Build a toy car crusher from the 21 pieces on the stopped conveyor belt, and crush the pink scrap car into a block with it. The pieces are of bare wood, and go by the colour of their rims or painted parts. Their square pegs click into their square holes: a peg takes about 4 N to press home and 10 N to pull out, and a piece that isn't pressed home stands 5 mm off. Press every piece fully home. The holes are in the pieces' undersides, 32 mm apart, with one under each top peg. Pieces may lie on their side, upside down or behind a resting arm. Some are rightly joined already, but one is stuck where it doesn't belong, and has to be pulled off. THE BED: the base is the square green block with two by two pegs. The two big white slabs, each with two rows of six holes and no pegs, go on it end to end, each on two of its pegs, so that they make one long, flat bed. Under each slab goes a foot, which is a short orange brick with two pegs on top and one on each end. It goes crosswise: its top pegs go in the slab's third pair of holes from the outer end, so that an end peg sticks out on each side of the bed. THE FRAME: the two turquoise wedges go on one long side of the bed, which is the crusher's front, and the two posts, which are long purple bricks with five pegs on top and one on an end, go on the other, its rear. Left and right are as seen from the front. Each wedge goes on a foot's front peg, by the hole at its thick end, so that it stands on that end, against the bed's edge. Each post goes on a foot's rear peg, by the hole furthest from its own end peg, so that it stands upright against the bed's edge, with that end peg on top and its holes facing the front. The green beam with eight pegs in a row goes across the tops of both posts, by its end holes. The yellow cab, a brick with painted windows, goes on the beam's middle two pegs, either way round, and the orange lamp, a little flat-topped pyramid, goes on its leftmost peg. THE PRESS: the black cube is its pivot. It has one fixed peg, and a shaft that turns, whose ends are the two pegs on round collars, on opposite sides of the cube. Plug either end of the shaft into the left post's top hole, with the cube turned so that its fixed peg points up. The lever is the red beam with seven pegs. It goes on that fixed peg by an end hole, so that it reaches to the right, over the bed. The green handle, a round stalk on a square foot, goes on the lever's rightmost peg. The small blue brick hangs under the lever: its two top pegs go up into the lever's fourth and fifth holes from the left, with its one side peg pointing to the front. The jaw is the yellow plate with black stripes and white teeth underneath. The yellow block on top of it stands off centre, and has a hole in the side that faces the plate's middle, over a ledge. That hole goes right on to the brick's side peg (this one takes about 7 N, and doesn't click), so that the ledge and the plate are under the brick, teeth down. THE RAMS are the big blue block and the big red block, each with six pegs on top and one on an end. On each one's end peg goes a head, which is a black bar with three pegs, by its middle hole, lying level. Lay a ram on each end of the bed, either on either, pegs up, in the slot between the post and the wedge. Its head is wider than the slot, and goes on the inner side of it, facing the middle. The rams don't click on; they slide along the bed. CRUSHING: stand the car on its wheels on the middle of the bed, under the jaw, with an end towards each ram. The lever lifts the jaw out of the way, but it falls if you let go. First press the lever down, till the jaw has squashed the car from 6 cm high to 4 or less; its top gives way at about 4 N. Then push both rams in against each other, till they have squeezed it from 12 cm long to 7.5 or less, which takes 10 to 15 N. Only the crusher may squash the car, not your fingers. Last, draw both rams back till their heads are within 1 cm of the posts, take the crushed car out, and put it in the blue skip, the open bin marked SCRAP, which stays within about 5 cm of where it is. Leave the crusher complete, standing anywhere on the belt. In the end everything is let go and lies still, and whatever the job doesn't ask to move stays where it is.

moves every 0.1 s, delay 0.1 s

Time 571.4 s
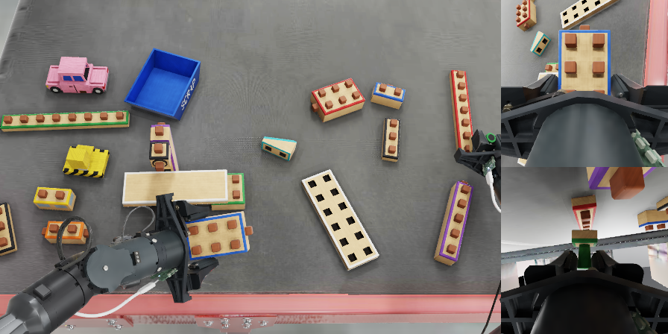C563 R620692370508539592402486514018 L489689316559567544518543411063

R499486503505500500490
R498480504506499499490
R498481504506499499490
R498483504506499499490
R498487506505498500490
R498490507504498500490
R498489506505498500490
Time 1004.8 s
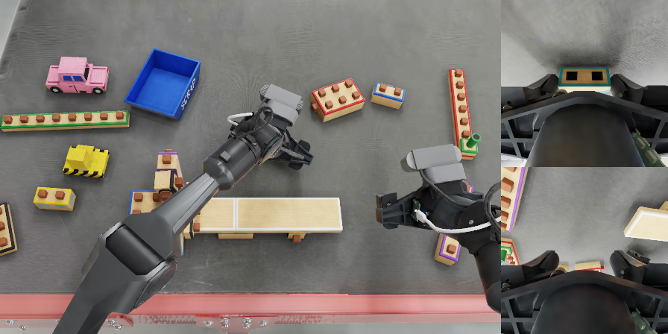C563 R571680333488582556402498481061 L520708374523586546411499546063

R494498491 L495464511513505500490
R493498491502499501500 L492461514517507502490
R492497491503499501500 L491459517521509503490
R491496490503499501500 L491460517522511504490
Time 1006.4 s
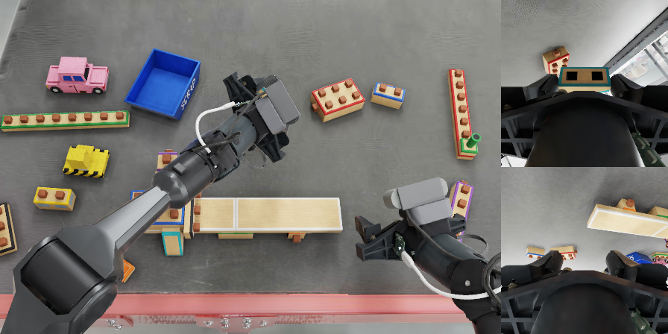C563 R556672321474571566405494469056 L516676378544547576450442564063

R480495490503495506500 L511473483518518501490
R481495490503495506500 L512476480517518501490
R481494490503495506500 L512478478517517500490
R481495490502495506500 L511480476517517501490
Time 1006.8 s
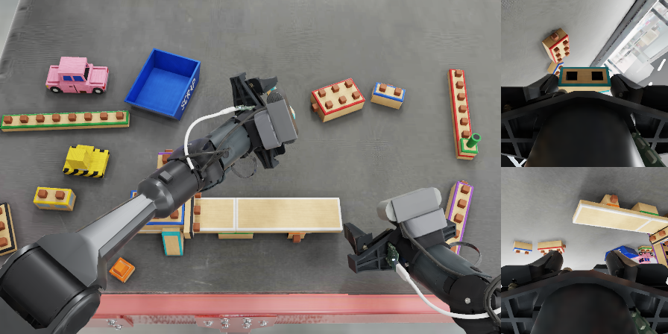C563 R550669318466566567408490462056 L520670371559536573469427561063

R481495491501495506500 L511481475516517500490
R481496491501495507500 L511483472514518499490
R481496491500495507500 L511484469515519499490
R481496491500495507500 L511487466513520498490
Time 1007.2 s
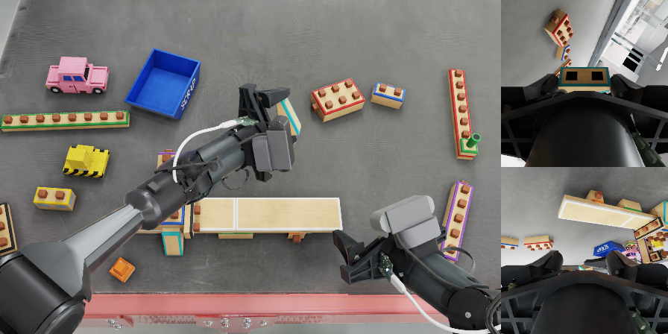C563 R545667315459563566411488457056 L522667364569529566483418554063

R481497492499495507500 L510489464513520498490
R482499493498495507500 L509492462512520498490
R482500493497495507500 L508494460511520498490
R482500493497495507500 L506497458510520497490
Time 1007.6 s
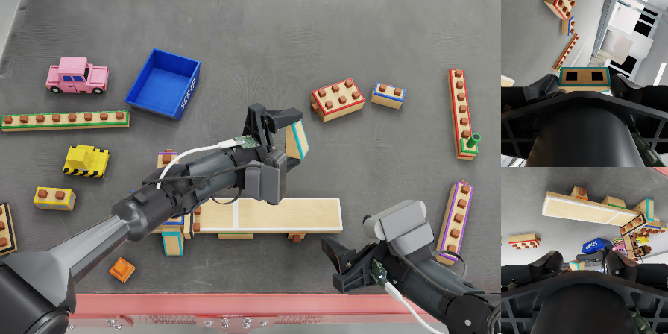C563 R540665312452560564414483452056 L526665351582523552498410544063

R482501493497495506500 L504499457508520497490
R487502495497496504500 L503499472504513496490
R490503497497497504500 L502500473503512496490
R490504499496498504500 L500503469503513496490
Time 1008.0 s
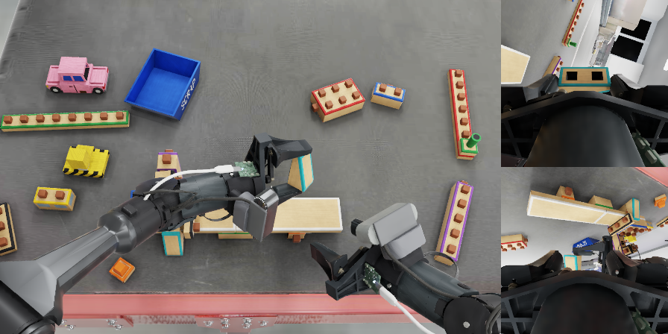C563 R535665310446559561418479447056 L527666337591520535508406533063

R491505499496498503500 L500504474501511496490
R491505500495498502500 L499505474500512496490
R492505501495499503500 L499506476499511496490
R492505502495499503500 L498507477498510497490
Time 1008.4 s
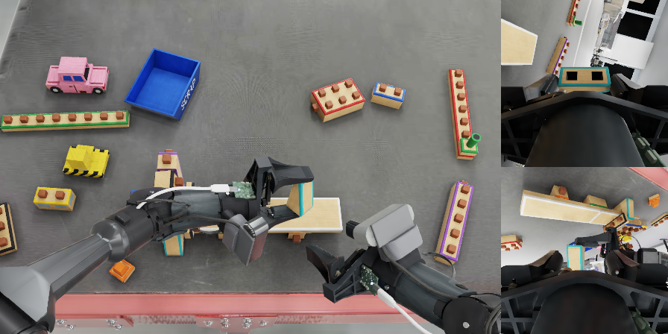C563 R533664309444558559419477446056 L527667327596519522513404526063

R494504502496499502500 L499506482497507496490
R493503502496499502500 L499506488496505496490
R493502502497499502500 L500506492495503496490
R493502502497499502500 L500506495495502497490
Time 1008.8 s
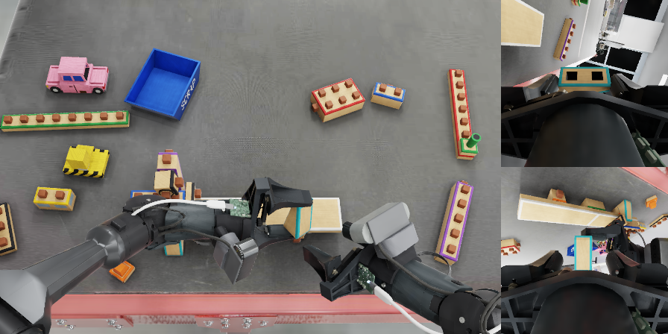C563 R532666309443560556420475445056 L526670318597520511517404522063

R495502502497499502500 L500505497494501497490
R495502503497500502500 L501505498494501496490
R495501502497500502500 L501505498494501496490
R495501502497500502500 L501505499494501496490
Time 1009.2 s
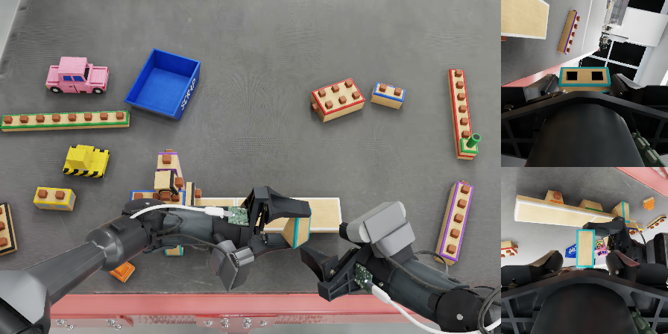C563 R531666309442560555420474445056 L526672315598520507518404522063

R495501503497500502500 L501506500494500497490
R496502503 L501504502493499497490
R497502502 L502504504493498496490
R497501502 L503502506493498496490
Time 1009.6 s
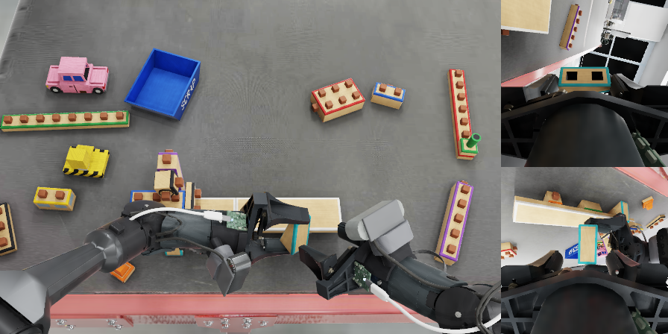C563 R531666309442561555420473446056 L525673313598521505519404521063

R497501502 L503501506494497496490
R497501502 L503501507493497496490
R497501502 L503501507493497496490
R497501502 L503501507493497496490
R497501502 L503501507493497496490
R497501501 L503501507493497496490
R496501501 L503501507493497496490
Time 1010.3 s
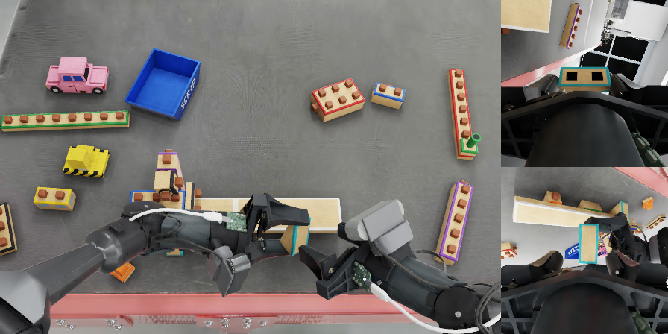C563 R531666309442561555421473446056 L525672313598520504519404521063

R496501501 L503502507494497497490
R497501502 L502503506495498498490
R497501502 L501502504497499499490
R497501502 L501501502
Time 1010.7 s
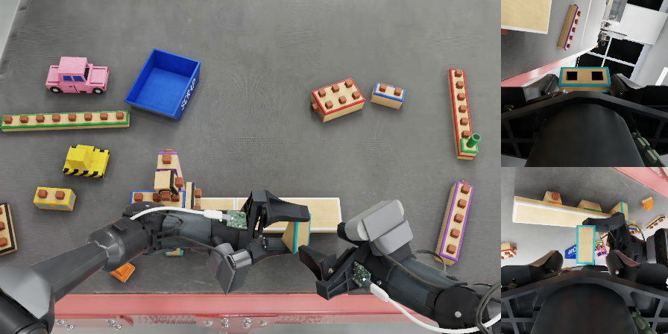C563 R531666309442561554421473446056 L526673314598518505517404525063

R497501502
R497501502
R497501502
R497501502
R498500501
R498499501
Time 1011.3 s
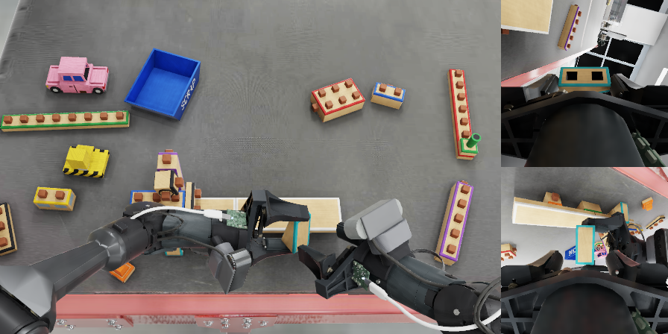C563 R531667310442561554421472446056 L526673314598518505516405526063

hold
hold
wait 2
R498504502
R496508504500499500500
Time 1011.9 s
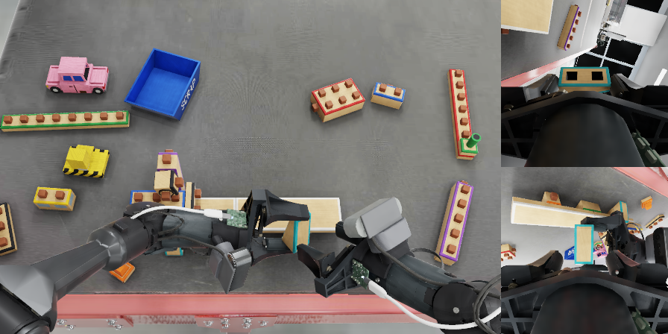C563 R530666310442561554421471446056 L526673315598518505516405526063

R492515508499499499500
R491520509
R493519506499499498500
R494515506
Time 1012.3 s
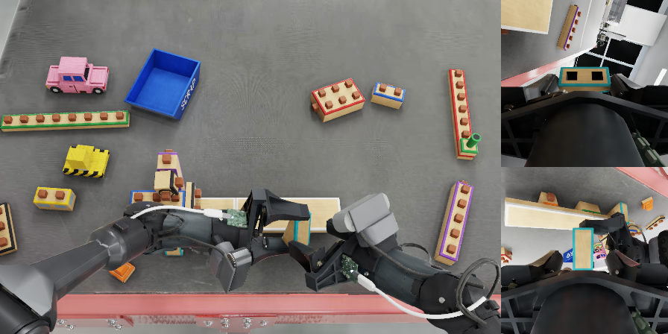C563 R527671313441563551421470446056 L526673315598518505516405526063

R494513506
R494511506
R497509503
R498508501
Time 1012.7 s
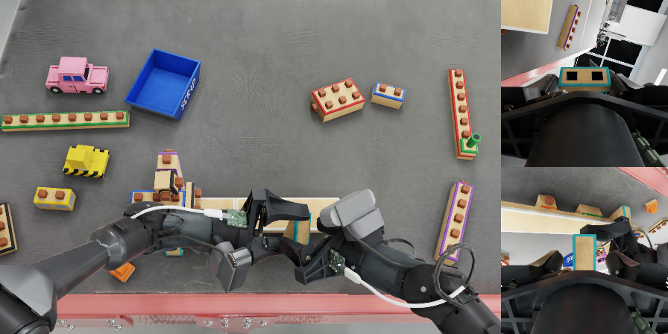C563 R525674315441563551421470446056 L526673315598518505516405526063

R498508501
R497509501
R498508500
R499507500
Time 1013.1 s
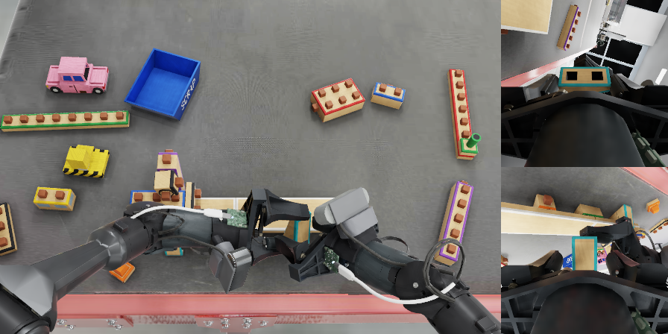C563 R523676316441563551421470446056 L526673315598518505516405526063

R498507500
R499506499
R501505498
R502504497
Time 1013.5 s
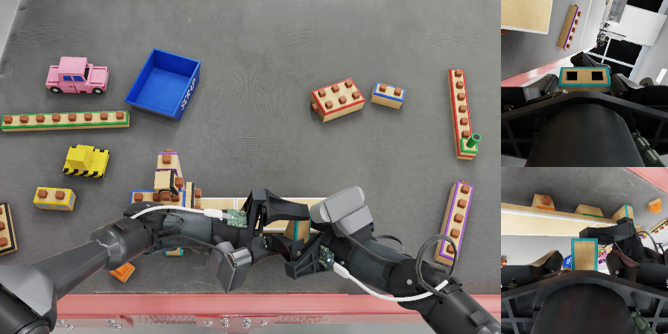C563 R522677317441562552421470446056 L526673315598518505516405526063

R502503496
R502503496
R502503496
R502503496
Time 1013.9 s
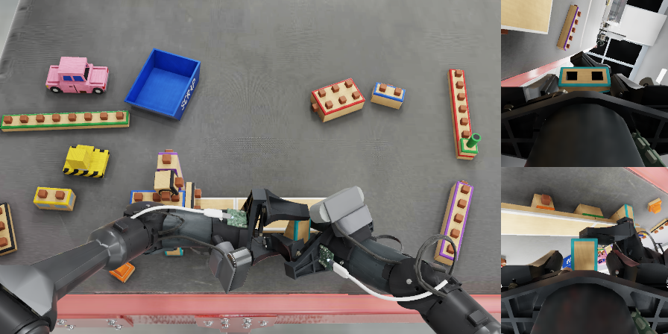C563 R522677317441562552421470446056 L526673315598518505516405526063

R503503496
R503503496
R503503496
R503503496
R503503496
R503503496
R504505495500498497500
R504506495500498496500
R503504495500498497500
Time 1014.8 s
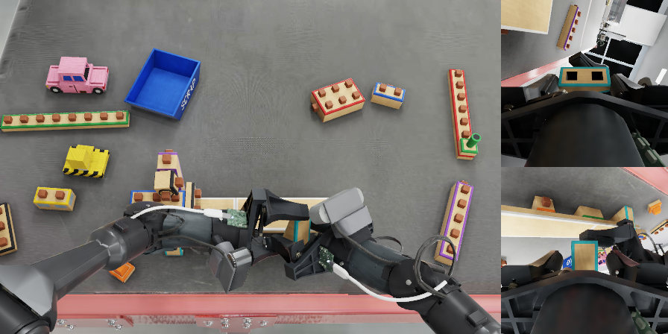C563 R522678317442563551421471446056 L526673315598518505516405526063

R502503496
R501502496
R501501497
R501500497
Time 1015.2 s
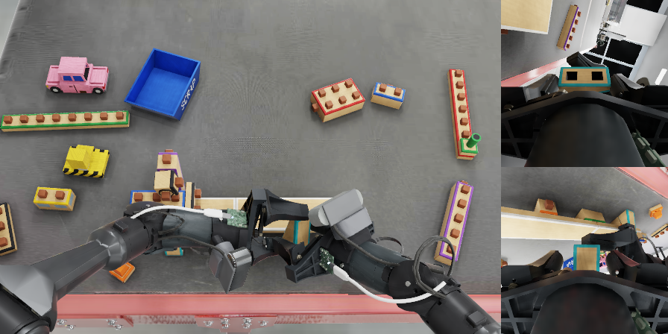C563 R523679317442564551421472446056 L526673315598518505516405526063

R501500497
R501500497
R501500497
R500500497
R501500497
R501500497
R500500497
R501500497
R501500497500499500460
R500500497500499500460
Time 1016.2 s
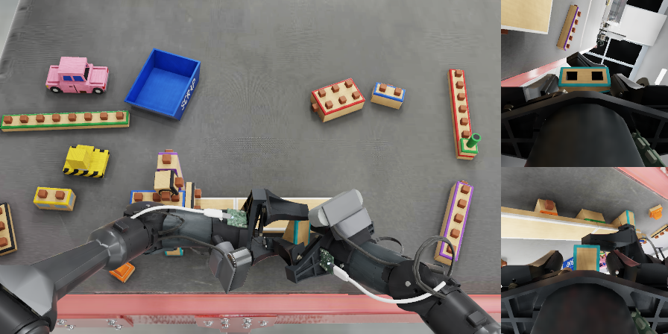C563 R523679317442564551421472445048 L526673315598518505516405526063

R500500497500499500460
R502500499501499500469
R502500498500499500469
R502500498501499499469
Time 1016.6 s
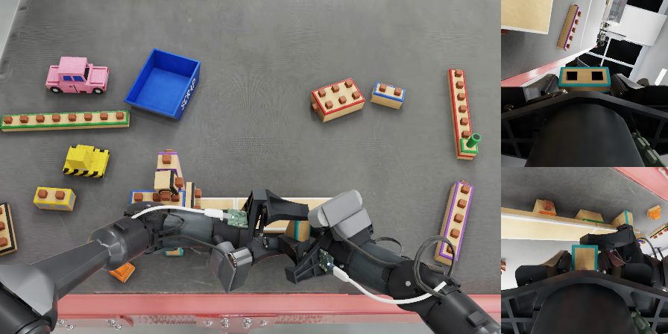C563 R522679316442564550422472445031 L526673315598518505516405526063

R501500498
R501500498
R502500498
R502500499
R502500499
R502500498
R501500498
R501500498
R502500498
R502500499
R502500499 L500499500500500500515
R502500498 L500500500500500500515
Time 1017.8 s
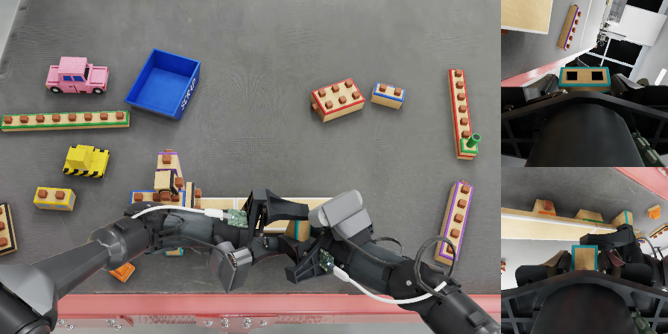C563 R522679316442564550422471445031 L526673315598518505516405526064

R502500498 L500499500500500500512
R501500498
hold
hold
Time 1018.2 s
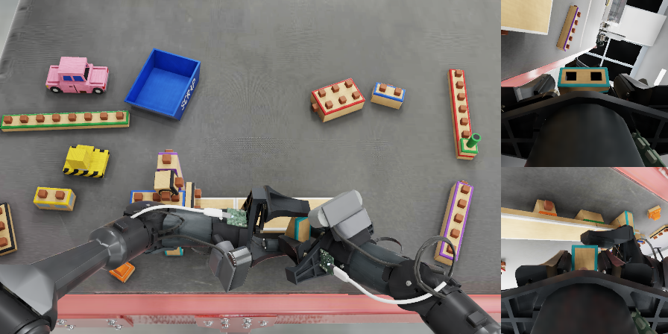C563 R522679316442564550422472445031 L526673315598517506515405527076

R502500499
hold
hold
hold
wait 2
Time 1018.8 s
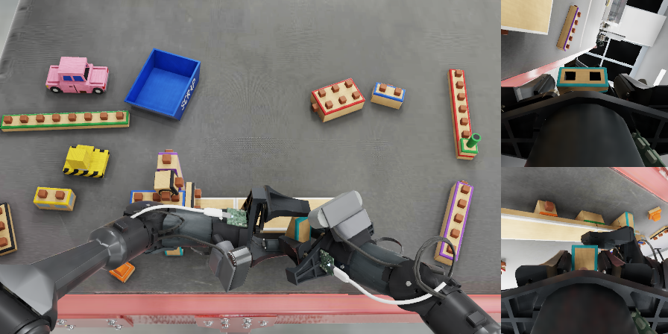C563 R523679316442564550422473444031 L526673315598517506515405527076

R500498499
hold
hold
hold
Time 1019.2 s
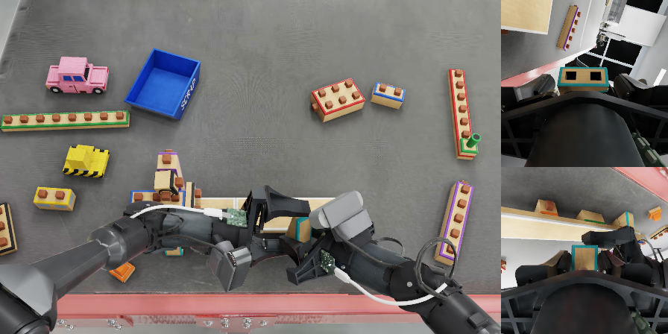C563 R523679316442564550422473444031 L526673315598517505515405527076

hold
L491502499500499501500
L483504499500498501500
L478502499
L479500500
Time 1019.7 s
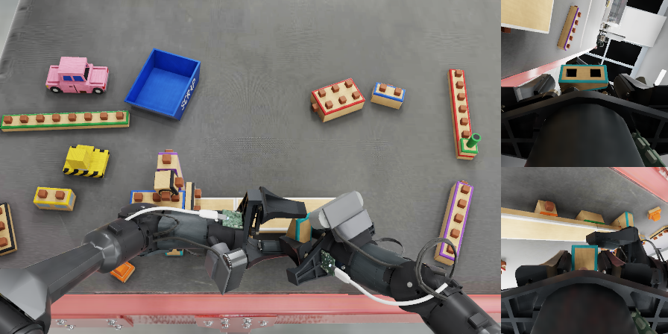C563 R523679316442564550422473444031 L523673314598518507516405527076

L482497499
L485497498
L490500498
L491502499
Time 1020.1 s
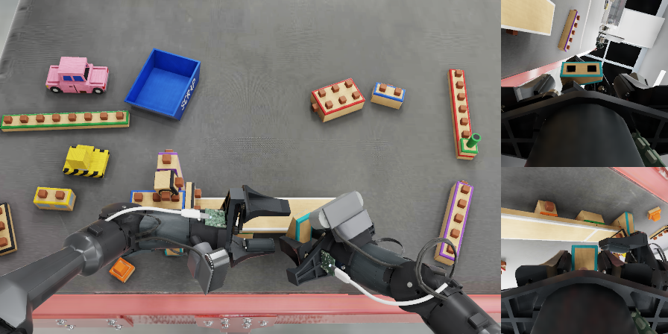C563 R523679316442564550422473444031 L518671314598518508516405525076

L491503499
L490504499
L489504500
L490504500
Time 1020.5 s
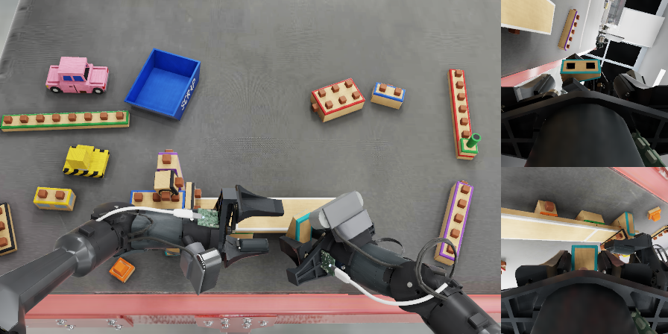C563 R523679316442564550422473444031 L515670314598518507516404525076

L493504500
L496504499
L498505500
L498505500
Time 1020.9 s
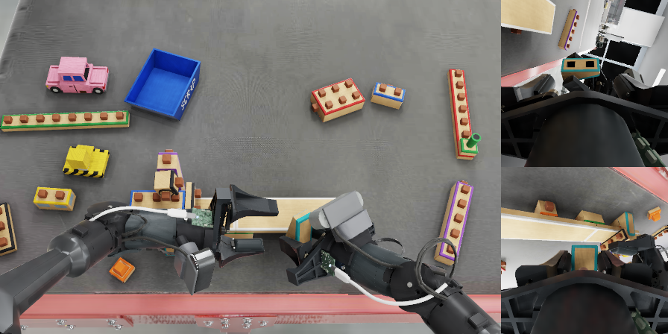C563 R523679316442564550422473444031 L514669314598518507515404525076

L498506500
L498506500
L498506500
L498505500
L498505501
L499504501
L499504501
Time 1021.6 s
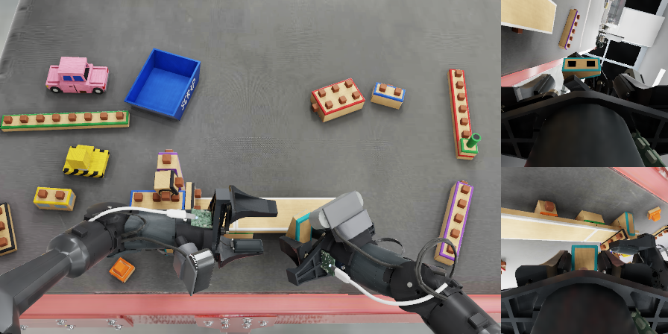C563 R523679316442564550422473444031 L513670314598518507515405525076

L499504501
L499504501
L499504501
L499504500
L500504500
L500504501
L500503501
L500503501
L500503501
L500503501
L500503501
L500503501
L500503501
L500502500
hold
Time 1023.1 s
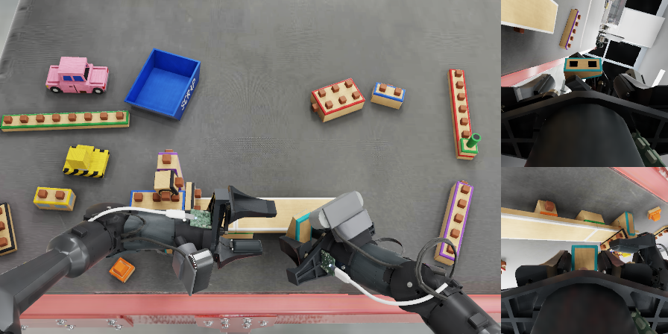C563 R523679316442564550422473444031 L513670314598518507516405526076

hold
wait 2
R500499499500501501490 L499485503503498499510
R500498498501501501490 L498470505507496497510
R500498499 L498472505507496497505
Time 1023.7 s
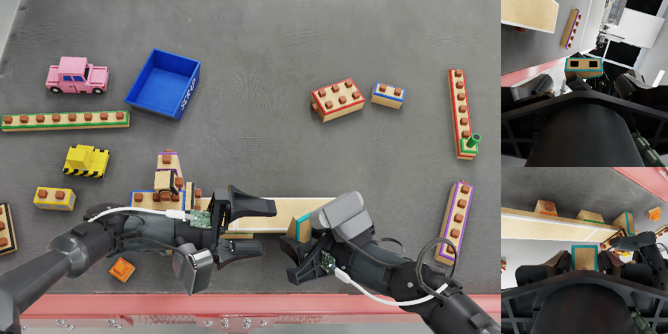C563 R523678316442564551422472444031 L513669314598517508515405526085

R501499498502501501490 L497464507509495496500
R502499498503501501490 L495459508510493495500
R502500499 L496465508508494496500
R501501499502501501490 L495462511508492496500
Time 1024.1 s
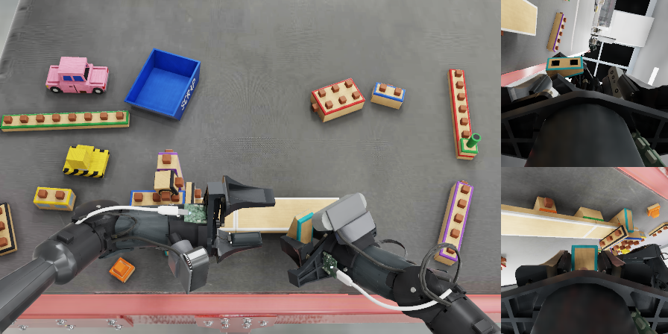C563 R523677315441562552422473444031 L512660314598513512510402519085

R501501498 L494459515509490495500
R501500498502502502490 L493454517510488494500
R501500498502502502490 L492451520509487494500
R501500499502503503490 L491451521509486494500
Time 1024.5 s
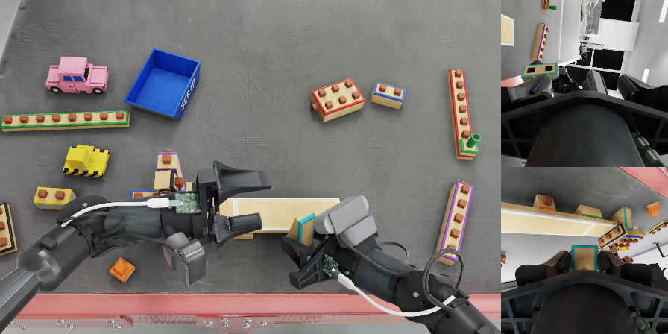C563 R523676315441560554422473444031 L510648317598506520504401511085

R501499500502503503490 L490452522508486493500
R501499500503503502490 L489453524507485493500
R501499500503503502490 L487453526506484493500
R501500500503503502490 L486454527505483493500
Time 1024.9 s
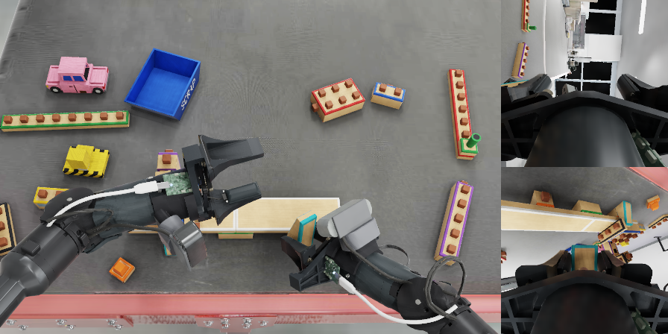C563 R523675315440556557422472445031 L508633323594497534496400502085

R502500500502503502490 L484455528504482492500
R503500501502504503490 L482456529503481492500
R503500501502504503490 L483460526502483493500
R503500502503504503490 L481462527501482493500
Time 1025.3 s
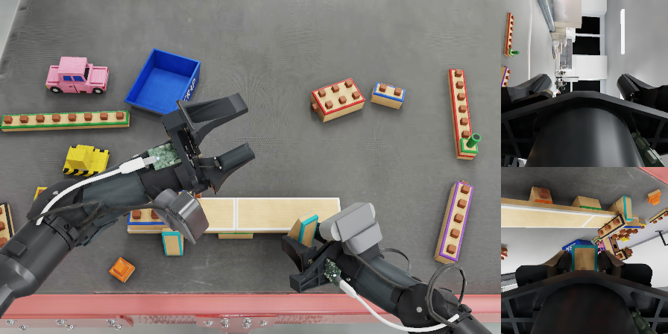C563 R523674314440553560421471446031 L503621332586488549487401499085

R503500503504505503490 L479463528500481493500
R503501503503504502490 L481468523500484495500
R504501503503505502490 L479470525498483495500
R504501503503505502490 L477471527496482494500
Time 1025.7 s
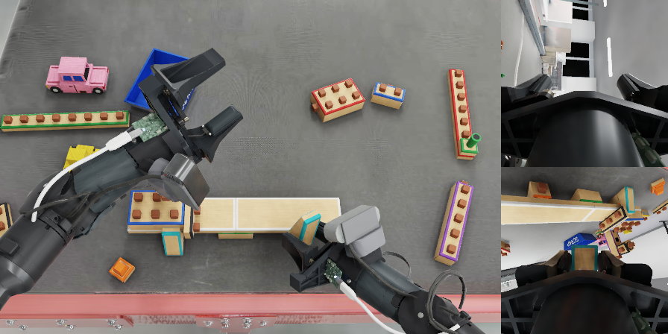C563 R523672315440549564420469448031 L497613340577484562480402499085

R504502502503504501490 L482478520498486496500
R505503502503505500490 L482483521496486498500
R506504503503505500490 L481487523495485499500
R507506504502507500490 L480491526492483499500
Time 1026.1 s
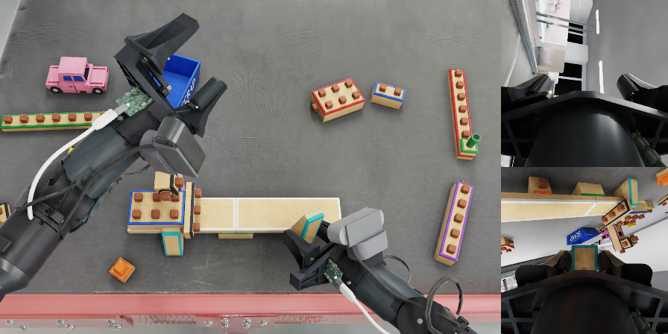C563 R524672316442545568418469451031 L490608348564483575473404501085

R508507505502507500490 L481496527491484500500
R509508505501508500490 L483503524489486501500
R509510505501508499490 L485507521488487502500
R509512505501508498490 L488512517487489502500
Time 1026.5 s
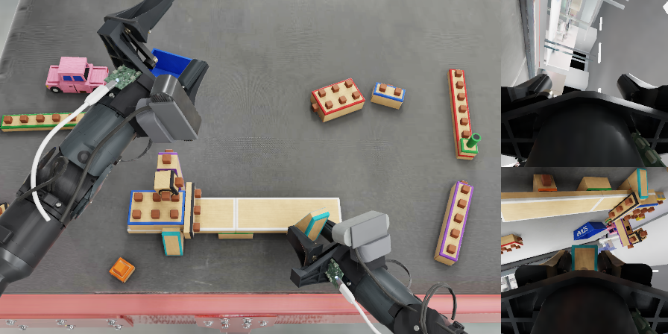C563 R526672317447542573416467457031 L483610357549494587468406511085

R510514505500508497490 L489514514486489503500
R510516505499507495490 L492518511485491503500
R509518505499507494490 L494519508486492504500
R509519505500506492490 L497522504485495505500
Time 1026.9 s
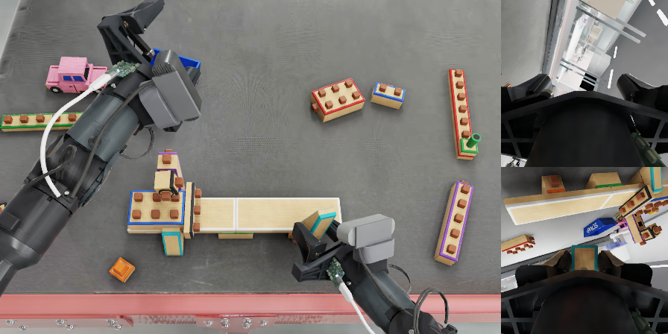C563 R529674319453542578412466466031 L479620362539514591464411529085

R509519504500506491490 L499525501484497505500
R509517504500505490490 L502527497484499506500
R509517504500505490490 L505528494484501506500
R509516504501504489490 L507527491484502507500
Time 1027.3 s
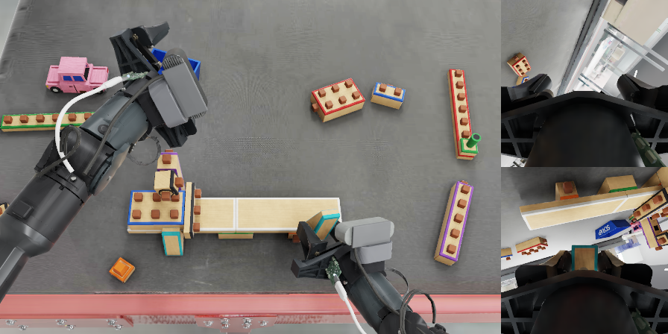C563 R532678320462545581408469474031 L480634362535537586462422549085

R508516503501503489490 L509527488484504507500
R505512502501501490490 L505513491491503506500
R505512502501501490490 L506513489492504506500
R506512502502501489490 L508516487490505506500
